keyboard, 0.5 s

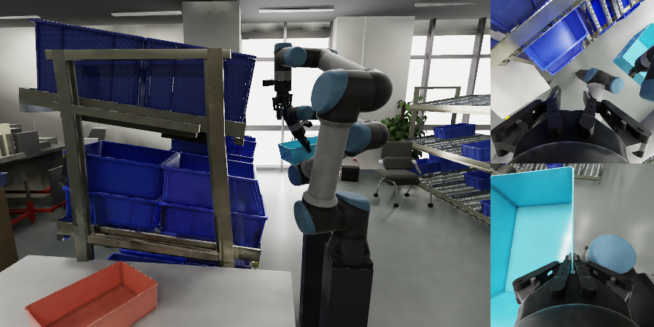R 372 282 1626, 51 84 19, 23 8 -97, 3. L 171 64 1293, 4 99 14, 62 -14 77, 50. Camera 718, 0 22 98, 100 0 0

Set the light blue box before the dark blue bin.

R> a33 f13 w38 k2 q6 j3 x3
